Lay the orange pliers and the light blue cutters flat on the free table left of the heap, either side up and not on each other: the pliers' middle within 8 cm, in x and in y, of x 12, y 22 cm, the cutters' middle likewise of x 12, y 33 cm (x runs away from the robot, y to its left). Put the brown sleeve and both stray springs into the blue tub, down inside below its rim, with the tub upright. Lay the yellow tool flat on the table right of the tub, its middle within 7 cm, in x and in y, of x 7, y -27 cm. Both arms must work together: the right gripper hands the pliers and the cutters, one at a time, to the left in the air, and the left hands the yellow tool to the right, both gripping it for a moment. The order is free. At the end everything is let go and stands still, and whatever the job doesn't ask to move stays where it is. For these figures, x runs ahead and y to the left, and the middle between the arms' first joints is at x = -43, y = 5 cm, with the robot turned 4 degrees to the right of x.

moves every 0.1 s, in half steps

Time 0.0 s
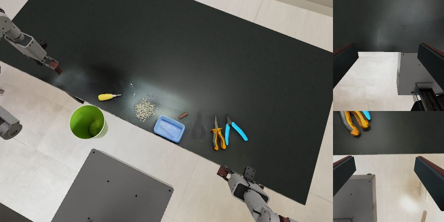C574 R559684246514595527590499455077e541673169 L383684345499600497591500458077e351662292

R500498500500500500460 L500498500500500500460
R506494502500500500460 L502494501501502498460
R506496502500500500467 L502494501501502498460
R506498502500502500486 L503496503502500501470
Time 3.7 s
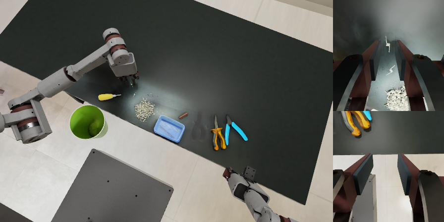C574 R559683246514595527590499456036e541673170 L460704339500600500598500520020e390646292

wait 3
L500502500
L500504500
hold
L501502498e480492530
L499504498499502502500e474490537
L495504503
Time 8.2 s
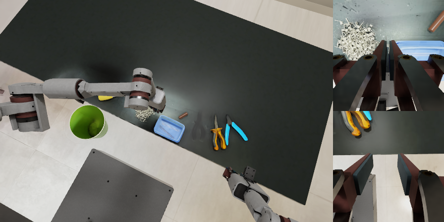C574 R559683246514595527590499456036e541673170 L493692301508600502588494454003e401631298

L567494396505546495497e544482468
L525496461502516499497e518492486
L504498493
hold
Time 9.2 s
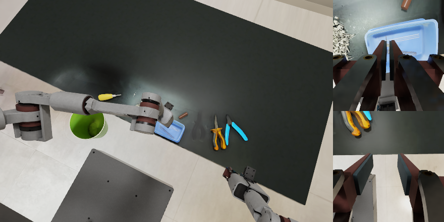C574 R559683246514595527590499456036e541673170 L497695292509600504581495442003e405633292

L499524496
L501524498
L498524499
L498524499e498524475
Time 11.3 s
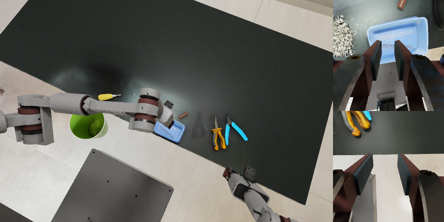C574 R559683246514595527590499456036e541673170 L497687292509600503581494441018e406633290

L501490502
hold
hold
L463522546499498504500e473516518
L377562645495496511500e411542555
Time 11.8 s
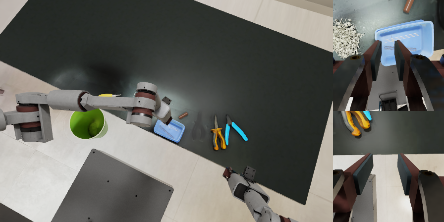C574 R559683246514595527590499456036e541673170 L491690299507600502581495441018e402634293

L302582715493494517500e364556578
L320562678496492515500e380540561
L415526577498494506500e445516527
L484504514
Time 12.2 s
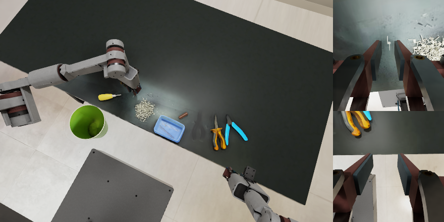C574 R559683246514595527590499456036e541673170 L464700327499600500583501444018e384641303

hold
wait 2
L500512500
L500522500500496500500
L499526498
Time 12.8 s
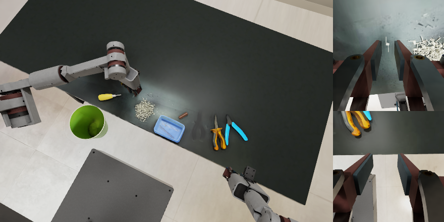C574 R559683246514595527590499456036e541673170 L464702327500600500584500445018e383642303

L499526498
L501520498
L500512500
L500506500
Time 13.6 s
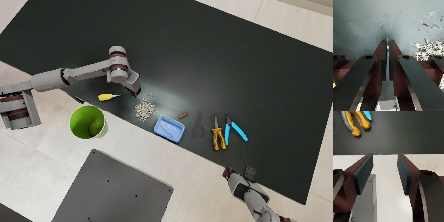C574 R559683246514595527590499456036e541673170 L464706327500600500584500446003e383643302

hold
hold
hold
L500482500
L500464500
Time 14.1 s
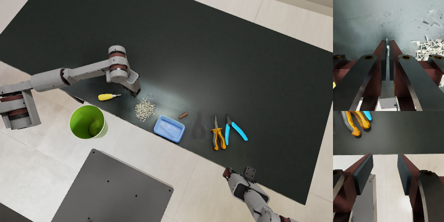C574 R559683246514595527590499456036e541673170 L464704326499600500584501446003e383642302

L502448501
L502444501e503474521
L504446501e503474521
L501452504
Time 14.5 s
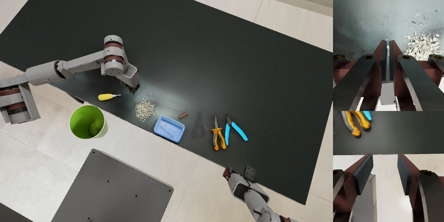C574 R559683246514595527590499456036e541673170 L464693326499600500584500446003e384638305

L499474502
L501492502
hold
hold
L503500497500498500497e502500499
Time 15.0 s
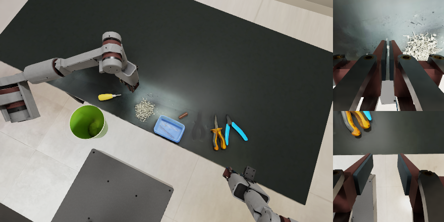C574 R559683246514595527590499456036e541673170 L464691327499600500584500446003e385637306

L514502485500492500497e509498496
L530502473501486498497e517496492
L544502460501480496497e524494488
L553502450501476496497e531492483
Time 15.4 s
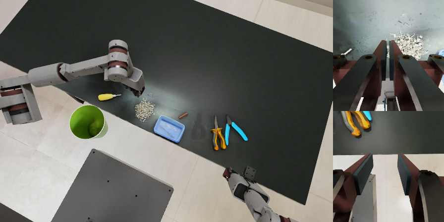C574 R559683246514595527590499456036e541673170 L471692320501600500591499458003e389636304

L559504441501474496497e536490481
L563502436501470496497e539488479
L562500431501470496497e539488477
L560500431500470494497e537488477
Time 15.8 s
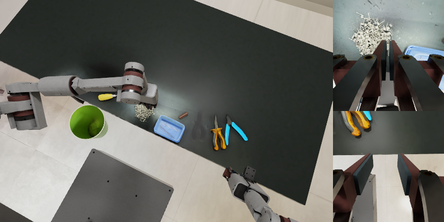C574 R559683246514595527590499456036e541673170 L484692306504600502598496481003e397634300

L557498432500470494497e535488476
L552498437500472494497e535486476
L544498443499476496497e530488479
L538498452501478496497e527488482
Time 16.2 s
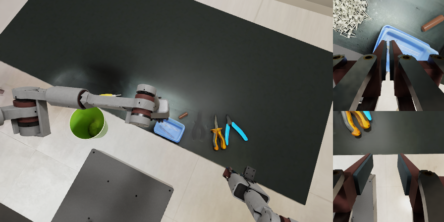C574 R559683246514595527590499456036e541673170 L495692294508600503600492502003e403632295

L528496464501484496497e520490487
L516498479501492498497e510494492
L506498493e505498497
hold
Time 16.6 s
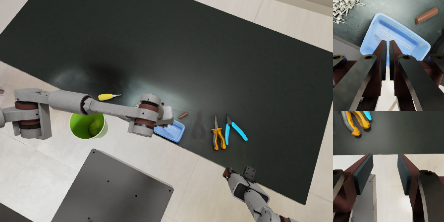C574 R559683246514595527590499456036e541673170 L498692290509600504599491508003e405631293

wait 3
L499510498
L497518495
L497522495e498530475
L499524496e500534467
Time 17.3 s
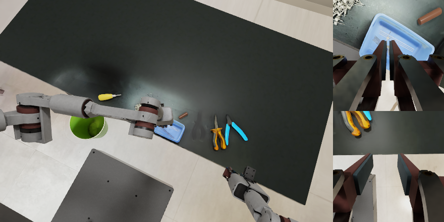C574 R559683246514595527590499456036e541673170 L497695290509599505599490508003e405634291

L500524492
L499524498
L498524499
L500524500e500522475
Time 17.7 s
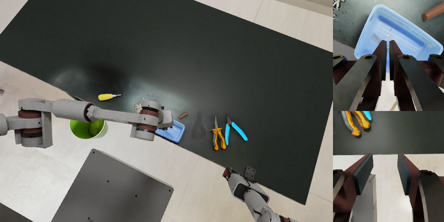C574 R559683246514595527590499456036e541673170 L498699289510599504599490508003e404637289

L500518500e501522471
L499512496
L501508498
L500504500
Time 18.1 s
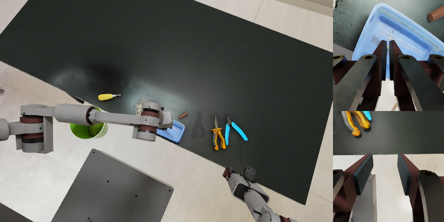C574 R559683246514595527590499456036e541673170 L497703289509600504599491508003e404640285

L500502500500500500514
L500502500498500499512
L500500500500500500510
hold
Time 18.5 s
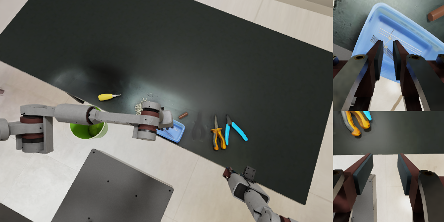C574 R559683246514595527590499456036e541673170 L497703289509599504599490508014e404640285

hold
hold
hold
L500476500
L500454500
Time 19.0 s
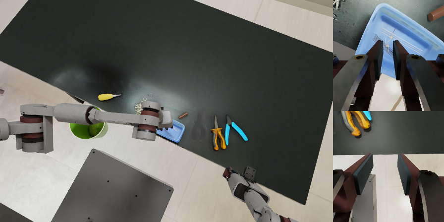C574 R559683246514595527590499456036e541673170 L497700289509600503599491508014e405638286

L503434505498498499500
L501426511496494501500
L505428526492482500538
L506432539487472501538
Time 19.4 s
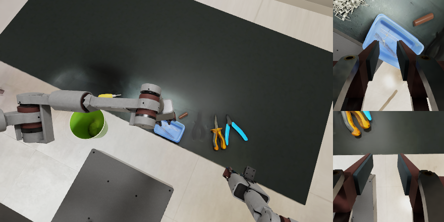C574 R559683246514595527590499456036e541673170 L498686292508600499598492518034e407630292

L505434545487468501526
L507434545488468499508
L507438543486470498500
L505438543486470498500
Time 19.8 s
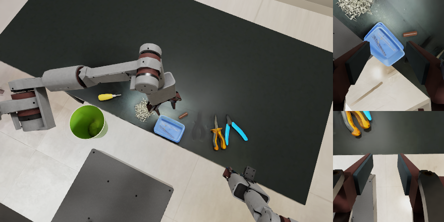C574 R559683246514595527590499456036e541673170 L499672301510599490591495542050e408620298

L505436543486470496500
L507436543487470494500e489446543
L506438541487470494500e483442547
L502436546486470496500
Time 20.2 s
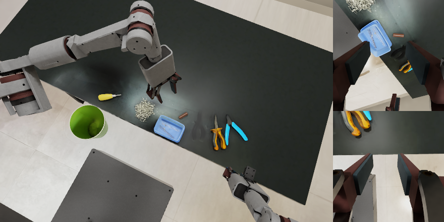C574 R559683246514595527590499456036e541673170 L500659309516597483579498562050e407610305

L505438545487470494500
L505436543487470493500
L503448536491476494500e480468530
L503460528493482494500e480472528
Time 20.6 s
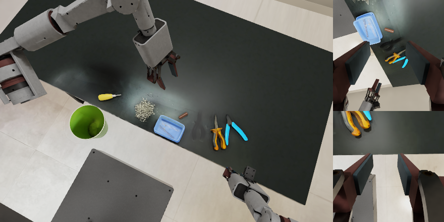C574 R559683246514595527590499456036e541673170 L501647317525594478565501576050e404604309

L499480518497490497500
L501494504
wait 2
R501502502500498500500e502500501
R505504512498492499500e504498507
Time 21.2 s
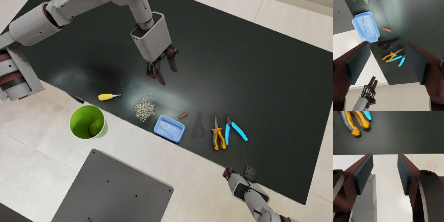C574 R559683246514596526590499457036e541673170 L501646319526594478562501578050e403603311

R513508522496484499500e508496517
R516512533496476499500e510494523
R520514542496470501500e513490530
R523516547493466502500e515488537
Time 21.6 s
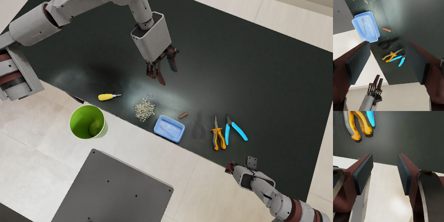C574 R564686254508596525597498476036e543671175 L501646319526594478562501578050e403603311

R524518556494462500500e518484542
R524520558496458501500e518484540
R524520558497456503500e518482542
R523520560497456503500e519480544
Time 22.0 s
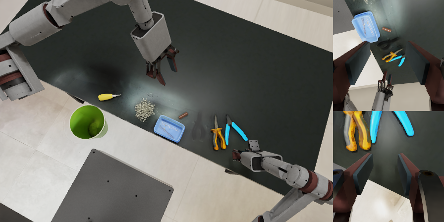C574 R569691266499597523600499508036e547668184 L501646319526594478562501578050e403603311

R522520558498456501500e519478544
R520518557499456502500e517476544
R519516555501458502500e516476541
R516514550501462502500e517476538
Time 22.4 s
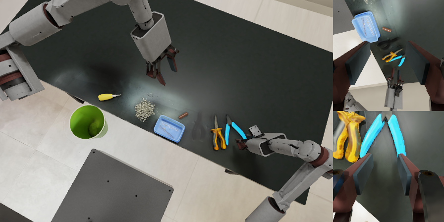C574 R573695278491597521591500541036e551663193 L501646319526594478562501578050e403603311

R513514543501466502500e514478533
R511512536503470503500e511480528
R507508527501476502500e509484521
R505506520502482501500e508488519
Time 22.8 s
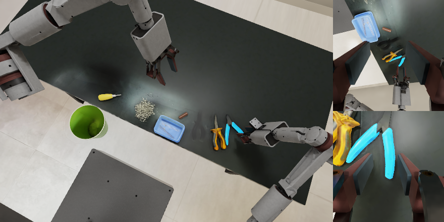C574 R575698285485597520581500559036e553659199 L501646319526594478562501578050e403603311

R503502511502490501500e504494509
R501500504e501498504
hold
hold
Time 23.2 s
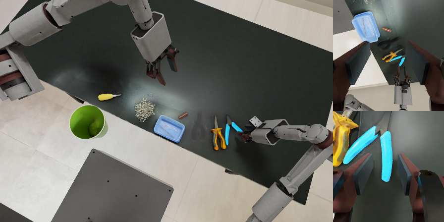C574 R575698286484597520579500561036e553658200 L501646319526594478562501578050e403603311

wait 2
R502514501e497504497
R503540503e489510493
R501544502e487510493
R498522499e493506496
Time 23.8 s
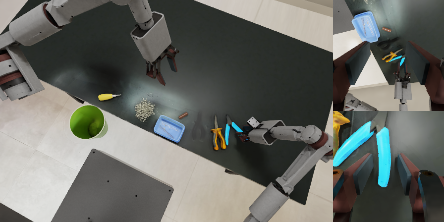C574 R576704287484596521579500562036e552660199 L501646319526594478562501578050e403603311

R498506499
hold
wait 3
R500504500
R500506500
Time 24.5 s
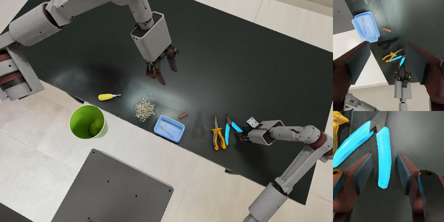C574 R575704287484596521579500562036e552660199 L501646319526594478562501578050e403603311

R500504500
R500504500
R500506500
R500506500
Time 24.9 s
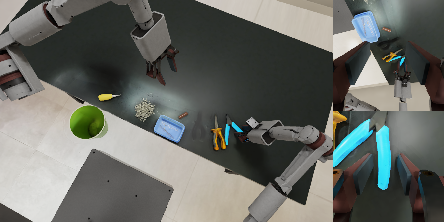C574 R576705287484596521579500562036e551660198 L501646319526594478562501578050e403603311

R501504498
R500504500
R500506500
R500506500
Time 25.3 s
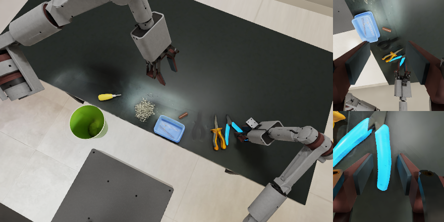C574 R576706287484596521579500561036e551660198 L501646319526594478562501578050e403603311

R500504500
R500500500
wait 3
R500498500
R500494500
R500494500500500500464
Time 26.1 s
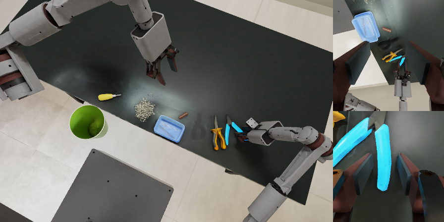C574 R576706287483596521579500561036e551660198 L501646319526594478562501578050e403603311

R500498500500500500464
R500500500500500500476
R500500500500500500479
R500500500500500500479
R500500500500500500479
R500476500
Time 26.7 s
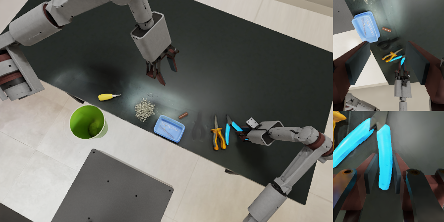C574 R575706286484596520579500562021e551660199 L501646319526594478562501578050e403603311

R500452500
R482438512500496500490
R463434521500490500490
R442434530502482499490
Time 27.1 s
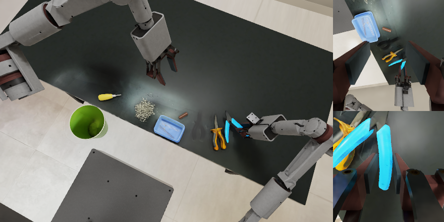C574 R570693289483597519575501566021e552657204 L501646319526594478562501578050e403603311

R431442535502478499490
R423442540500478500490
R423440540500478500490
R421440539502478501490
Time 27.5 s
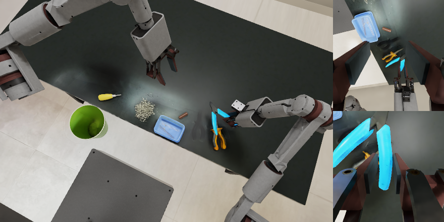C574 R554681296480597516564500577021e548652215 L501646319526594478562501578050e403603311

R423440540502478501490
R423440540500476500490
R424442538500476500490
R424442538502478501490
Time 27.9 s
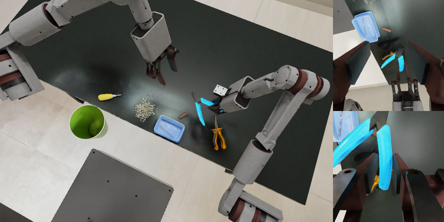C574 R538669304477596513550500587021e543644227 L501646319526594478562501578050e403603311

R424442538502478499490
R424442538501478498490
R424442538500478500490
R438452529502482501490
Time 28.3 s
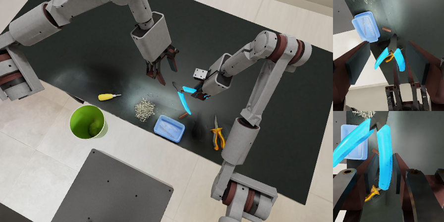C574 R524658311476597509537500593021e537635237 L501646319526594478562501578050e403603311

R453462523502486501490
R476480512500492500490e474482520
R493494504e483494508
R496500501
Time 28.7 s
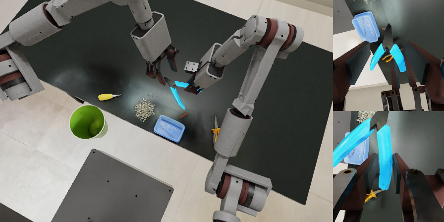C574 R517653314475597509530499595021e532631241 L501646319526594478562501578050e403603311

hold
hold
R502482499
R504468499
R504464501
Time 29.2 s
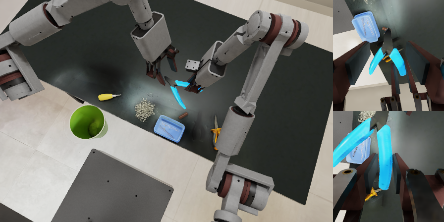C574 R518650314475597508530500595021e533629242 L501646319526594478562501578050e403603311

R502468499
R502474501
R501480502
R499490502e488494507
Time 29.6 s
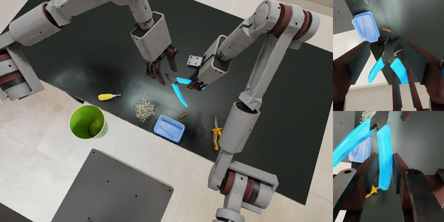C574 R519645314476597508530500595021e533626244 L501646319526594478562501578050e403603311

R500496500e487498503
R496498501
hold
hold
hold
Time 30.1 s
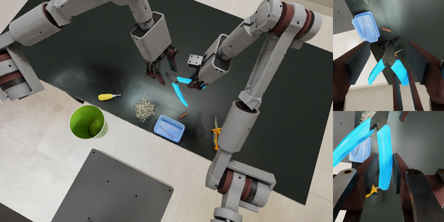C574 R519644314475597508530500595021e532626244 L501646319526594478562501578050e403603311

L500502500500500500460
L500500500500500500460
L500500500500500500460
L500500500500500500479
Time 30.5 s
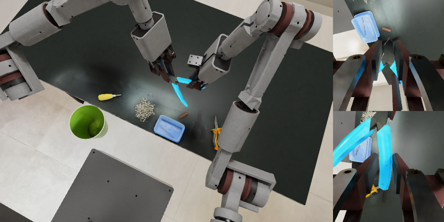C574 R519644313475597508530500595021e532626244 L501646319527594478562501578017e403603311

L500500500500500500483
L500500500500500500483
L500500500500500500483
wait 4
R500500500500500500515
R501500498500500500515
R500500500500500500514
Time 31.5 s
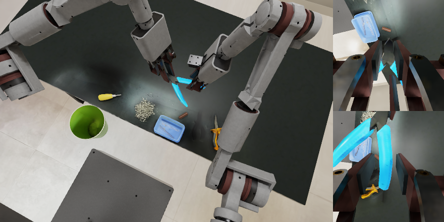C574 R519644313475597508530500595032e532626244 L501646319527594478562501578017e403603311

hold
hold
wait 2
R508488492
R519474484
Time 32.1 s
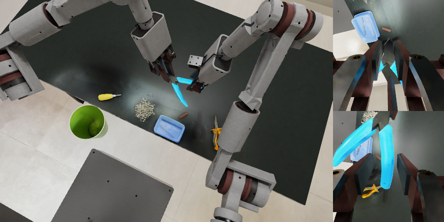C574 R519643312475597508530500595034e532625244 L501646319527594478562501578017e403603311

R524466481500500500534
R526462480500500500534
R525466484500500500524
R525468484502500501507
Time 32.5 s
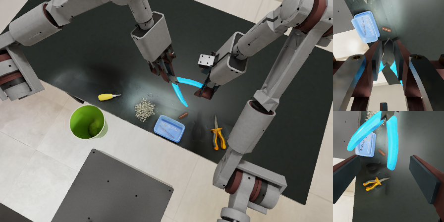C574 R524636308475597507530500595067e536622245 L501646319527594478562501578017e403603311

R513482491e499494504
R504496499e491498504
hold
hold
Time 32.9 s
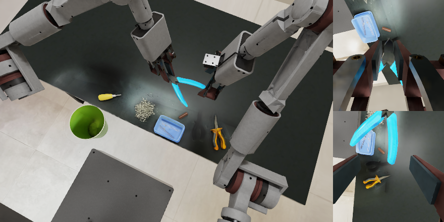C574 R526634308475596509530499595067e536621245 L501646319527594478562501578017e402603311

hold
L495504505e495504503
L478518521500504500490e485512509
L456534542500508500490e469526517
L435552559500512500490e452538525
L415566573500514500490e437546529
